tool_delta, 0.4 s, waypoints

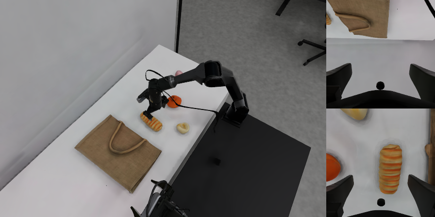R -39 911 513, 1 100 -2, -66 -1 -75, 99. L -65 715 74, -68 50 54, -61 4 -79, 99. Camera 1021, 0 86 51, 100 0 0

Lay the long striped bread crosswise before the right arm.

R475525545500498507500
